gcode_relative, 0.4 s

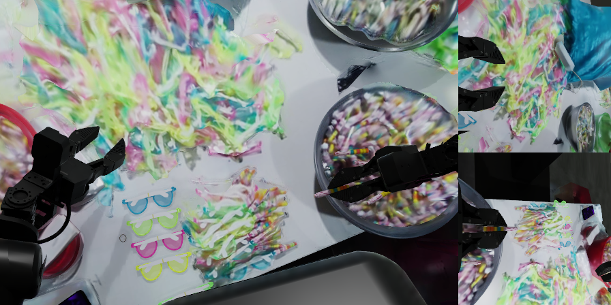R 208 -241 146, -1 59 -81, 100 -1 -1, 9. L 424 189 174, 58 -41 -70, -65 -76 -10, 50. Camera 152 4 959, 23 -6 -97, -26 -97 0

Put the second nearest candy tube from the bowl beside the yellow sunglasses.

T1 G91 G1 X-0.4 Y43.1 Z-1.7 A0.0 B0.0 C0.0 S2.1
T2 G91 G1 X-53.5 Y-16.4 Z-5.2 A3.3 B4.3 C-13.9 S29.6
